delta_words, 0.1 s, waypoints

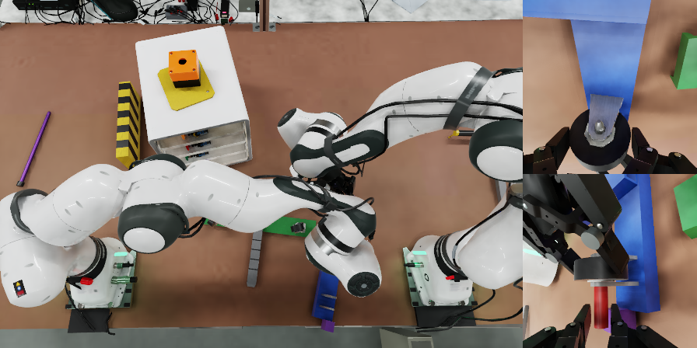R 271 969 286, 58 68 -46, -68 71 18, 25. L 264 972 230, 13 78 61, -97 -2 24, 69. Camera 1039, 0 93 36, 100 1 0

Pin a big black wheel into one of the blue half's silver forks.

R away 1 tipaway 0 open 14 L down 1 near 1 tipnear 1 open 20
